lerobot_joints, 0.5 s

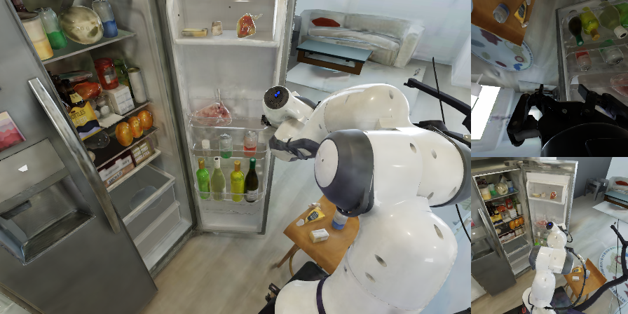R joints -74 10 33 -116 -60 158 64, 533 -479 1174, 32 -60 -73, 86 51 -4, 87. Camera 33 238 1756, 55 -51 -66, -68 -74 0
{"j1.pos": -73.5, "j2.pos": 10.5, "j3.pos": 33.2, "j4.pos": -116.2, "j5.pos": -59.9, "j6.pos": 157.8, "j7.pos": 64.3, "grip.pos": 99}

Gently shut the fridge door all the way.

{"j1.pos": -72.3, "j2.pos": 24.7, "j3.pos": 37.3, "j4.pos": -95.2, "j5.pos": -46.7, "j6.pos": 150.9, "j7.pos": 41.3, "grip.pos": 100}
